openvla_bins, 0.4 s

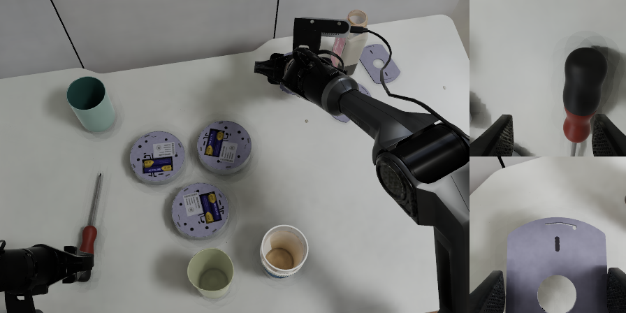R 121 -167 1014, 6 -19 98, 99 11 -3, 61. L -264 174 870, 38 10 92, -92 11 37, 46. Camera 941, 0 -39 -92

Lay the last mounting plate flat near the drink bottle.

137 134 145 128 140 153 125 128 128 128 128 128 128 117
